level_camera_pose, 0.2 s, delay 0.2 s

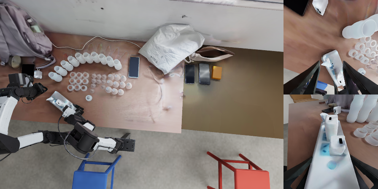R -498 1092 75, -72 46 53, 60 1 80, 81. L -642 992 188, 2 97 22, 86 -13 50, 56. Camera 1115, 0 99 17, 100 0 0
R376773269428546553560501580081 L340748297502597522586487550056

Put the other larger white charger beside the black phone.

R380779267431551552560500580059 L352743289518598492569493572058
